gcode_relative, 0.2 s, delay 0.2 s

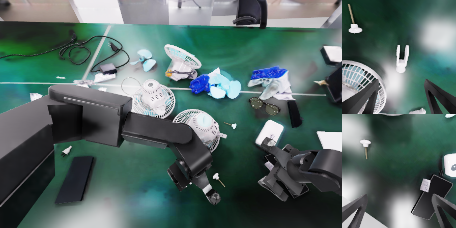R 303 -272 135, 15 15 -98, 70 -71 0, 99. L 303 -16 109, -1 3 -100, -58 81 3, 69. Base. Camera 215 28 633, 51 2 -86, 1 -100 -1

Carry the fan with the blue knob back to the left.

T1 G91 G1 X0.0 Y0.0 Z0.0 A0.0 B0.0 C0.0 S99.8
T2 G91 G1 X2.6 Y-1.4 Z23.1 A0.6 B0.7 C3.6 S77.7
